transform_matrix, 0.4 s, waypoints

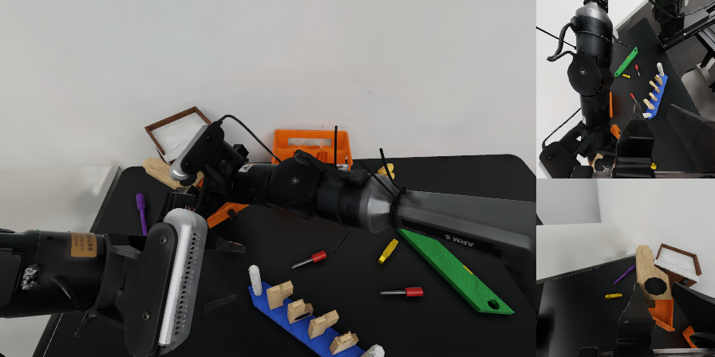R 336 178 272, 45 78 -43, 89 -45 11, 48. L 153 93 332, 27 -68 -68, -82 21 -54, 43. Camera 27 36 628, 65 3 -76, -1 -100 -4
right matrix: 0.104 0.887 0.449 0.336 0.436 -0.447 0.781 0.178 0.894 0.114 -0.433 0.272; gripper: 0.048
left matrix: -0.508 -0.817 0.272 0.153 -0.701 0.209 -0.682 0.093 0.500 -0.537 -0.679 0.332; gripper: 0.043

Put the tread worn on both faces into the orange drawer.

right matrix: 0.213 0.949 0.233 0.318 0.482 -0.310 0.820 0.225 0.850 -0.062 -0.523 0.262; gripper: 0.042
left matrix: -0.506 -0.823 0.258 0.150 -0.704 0.222 -0.674 0.095 0.498 -0.523 -0.692 0.328; gripper: 0.044
